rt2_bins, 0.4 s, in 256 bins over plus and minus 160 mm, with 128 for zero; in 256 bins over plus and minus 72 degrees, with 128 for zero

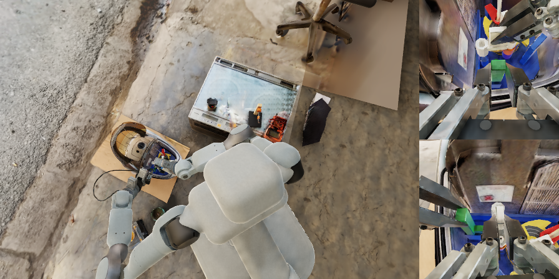R 386 269 149, 53 48 -70, 68 -74 1, 8. L 360 304 155, 40 -54 -74, -79 -61 2, 16. Camera 23 89 1531, 23 -13 -96, -49 -87 0

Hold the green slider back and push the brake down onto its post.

0 128 128 117 128 128 128 255 128 128 128 128 128 128 241
